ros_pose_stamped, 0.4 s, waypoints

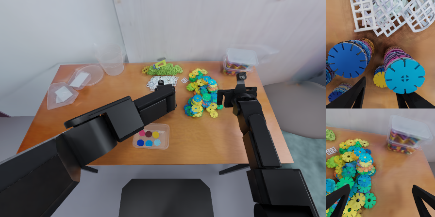R 605 -277 130, 85 -10 -52, -2 -99 17, 99. L 570 22 27, 13 3 -99, 15 -99 -1, 46. Base. Camera 219 25 641, 50 0 -87, 0 -100 0
right_pose: {position: {x: 0.6047, y: -0.2775, z: 0.1301}, orientation: {x: 0.872, y: 0.035, z: 0.483, w: 0.079}}
right_gripper: {position: 0.0994}
left_pose: {position: {x: 0.5698, y: 0.0215, z: 0.0274}, orientation: {x: -0.995, y: -0.077, z: -0.064, w: 0.010}}
left_gripper: {position: 0.0460}
base: {forward: 0.0000, left: 0.0000, turn_left: 0.000}

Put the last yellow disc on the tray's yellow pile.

right_pose: {position: {x: 0.6047, y: -0.2775, z: 0.1303}, orientation: {x: 0.872, y: 0.035, z: 0.482, w: 0.078}}
left_pose: {position: {x: 0.5683, y: 0.0186, z: 0.0253}, orientation: {x: -0.995, y: -0.079, z: -0.062, w: 0.008}}
left_gripper: {position: 0.0473}
base: {forward: -0.0003, left: 0.0000, turn_left: 0.000}
